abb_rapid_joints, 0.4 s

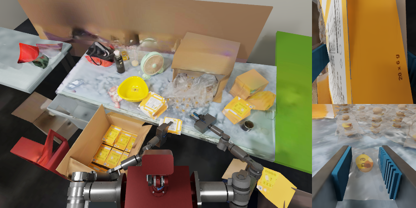R joints 138 -52 14 67 9 10 -128, 589 -262 15, 74 60 -32, 63 -78 0, 30. L joints -100 -108 154 -79 34 47 40, 488 -84 12, 70 -53 -47, -47 14 -87, 74. Camera -148 -14 1264, 56 2 -83, 0 -100 -3
T_ROB_R: MoveAbsJ [138.2,-51.9,13.7,67.3,8.7,9.6,-127.6], vmax, fine, tool0;
T_ROB_R: g_MoveTo 29.6;
T_ROB_L: MoveAbsJ [-100.3,-108.2,154.3,-78.8,33.8,46.6,39.6], vmax, fine, tool0;
T_ROB_L: g_MoveTo 74.0;

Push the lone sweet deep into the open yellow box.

T_ROB_R: MoveAbsJ [131.3,-53.3,22.1,73.6,6.2,2.7,-130.8], vmax, fine, tool0;
T_ROB_R: g_MoveTo 25.3;
